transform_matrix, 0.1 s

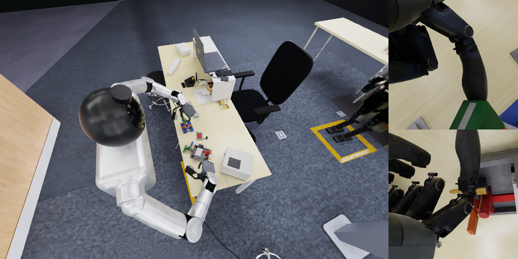R 322 -159 71, -31 13 -94, 40 92 0, 38, tips 22 90 51, 6 152 133, -22 87 78, -43 102 82, -63 120 75. L 364 273 105, -12 6 -99, -53 84 11, 41, tips 20 -58 59, 15 -143 139, -18 -101 59, -38 -117 63, -56 -130 67. Camera 177 -462 1081, 19 52 -83, 94 -34 0
right matrix: -0.863 0.395 -0.314 0.322 0.373 0.919 0.130 -0.159 0.340 -0.005 -0.941 0.071; gripper: 0.038; thumb: 0.022 0.090 0.051; index: 0.006 0.152 0.133; middle: -0.022 0.087 0.078; ring: -0.043 0.102 0.082; little: -0.063 0.120 0.075
left matrix: -0.838 -0.534 -0.115 0.364 -0.542 0.838 0.059 0.273 0.065 0.112 -0.992 0.105; gripper: 0.041; thumb: 0.020 -0.058 0.059; index: 0.015 -0.143 0.139; middle: -0.018 -0.101 0.059; ring: -0.038 -0.117 0.063; little: -0.056 -0.130 0.067

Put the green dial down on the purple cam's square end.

right matrix: -0.864 0.394 -0.314 0.322 0.372 0.919 0.130 -0.159 0.340 -0.005 -0.940 0.071; gripper: 0.040; thumb: 0.022 0.090 0.050; index: 0.006 0.152 0.132
left matrix: -0.848 -0.524 -0.082 0.368 -0.528 0.848 0.049 0.270 0.044 0.085 -0.995 0.098; gripper: 0.000; index: 0.015 -0.142 0.139
